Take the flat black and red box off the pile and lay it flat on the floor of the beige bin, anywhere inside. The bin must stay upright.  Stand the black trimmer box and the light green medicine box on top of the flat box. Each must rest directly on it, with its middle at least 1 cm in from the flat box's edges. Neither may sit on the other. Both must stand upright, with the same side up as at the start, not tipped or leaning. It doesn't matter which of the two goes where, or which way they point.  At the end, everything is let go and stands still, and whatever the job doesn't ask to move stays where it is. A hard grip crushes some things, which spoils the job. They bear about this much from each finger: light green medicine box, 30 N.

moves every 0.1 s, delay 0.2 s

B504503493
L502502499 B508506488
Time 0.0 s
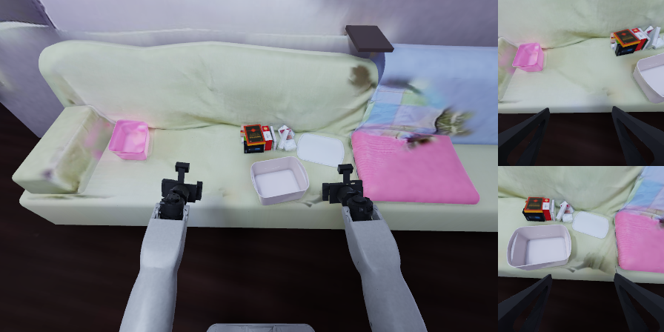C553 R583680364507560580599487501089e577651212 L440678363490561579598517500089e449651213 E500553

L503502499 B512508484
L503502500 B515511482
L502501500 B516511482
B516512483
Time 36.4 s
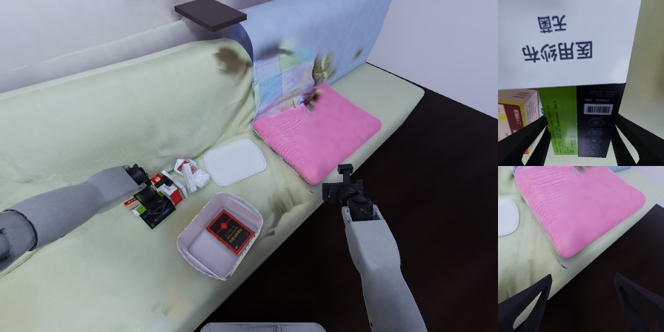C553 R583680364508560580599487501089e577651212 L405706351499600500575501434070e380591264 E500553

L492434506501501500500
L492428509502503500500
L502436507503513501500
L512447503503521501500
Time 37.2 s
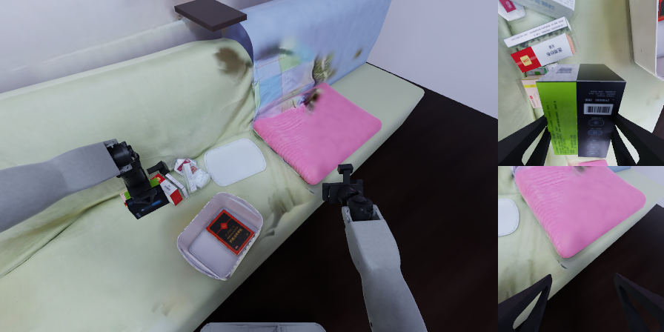C553 R583680364508560580599487501089e577651212 L412673347498600500553501415070e370572259 E500553

L561503484500529499500
L561507479499528500500
L562502484500528499500
L561496492502528499500e517520515
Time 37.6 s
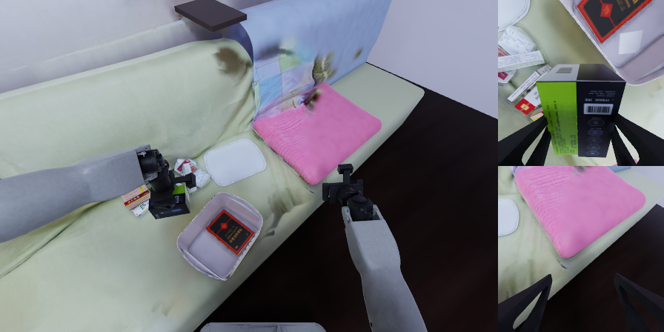C553 R583680364508560580599487501089e577651212 L434674341499600500516500401070e373576263 E500553

L560493495503528499500e519524514
L562500488502530499500e522525516
L558507477498526500500
L552505480498522499500
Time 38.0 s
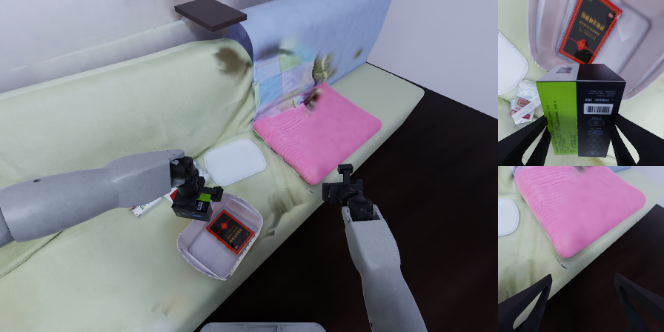C553 R583680364508560580599487501089e577651212 L456672338499600503478503403070e379581270 E500553

L539499494501518499500e518517510
L530494502503514499500e514517506
L520499499502509500500
L514503492499507500500
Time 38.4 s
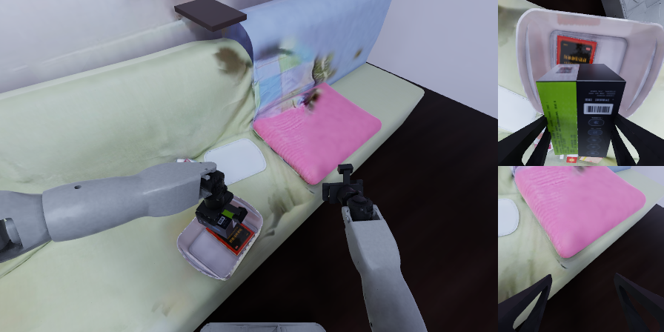C553 R583680364508560580599487501089e577651212 L475675331500600500450501414070e387587275 E500553

L508500497500504500500
L503497503e501506498
L501496504e500505497
L501498503
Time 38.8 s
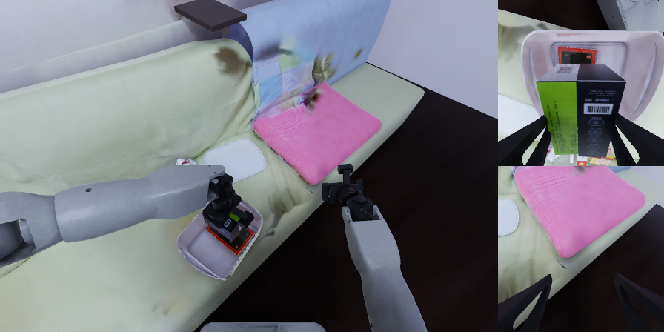C553 R583680364508560580599487501089e577651212 L480676328500600499443500418070e390590277 E500553

hold
hold
hold
L500499502
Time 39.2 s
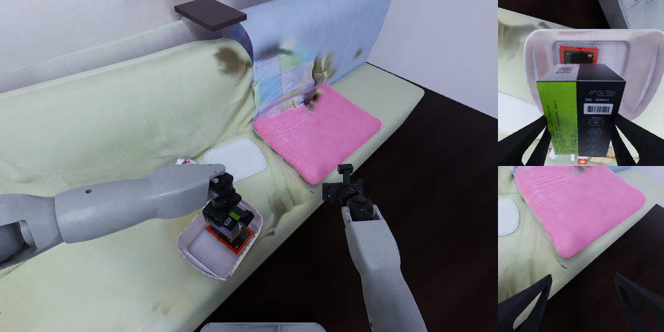C553 R583680364508560580599487501089e577651212 L480676329500600500443500418070e390591276 E500553

L500499502
L500500502
hold
hold
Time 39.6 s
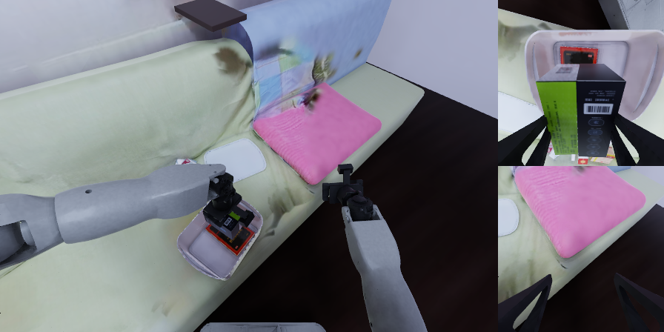C553 R583680364508560580599487501089e577651212 L480675329501600500443501418070e390591276 E500553

L500510502
L501521502500501500500
L502536503500502500500
L503546500500503500500e515528494
L503549498499503501500e516531493
L504550496499503500500
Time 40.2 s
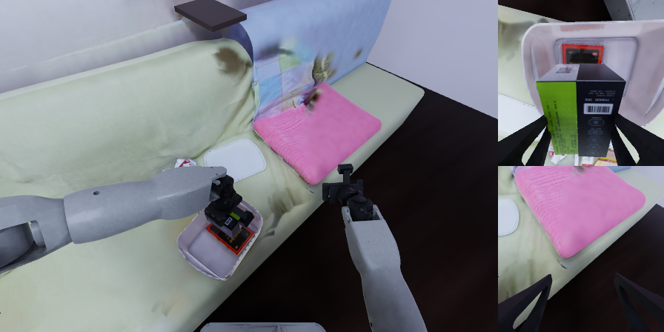C553 R583680364508560580599487501089e577651212 L480682332501600502441502419070e392594276 E500553

L503537496
L502523500
L501513501
L500511502e505511495
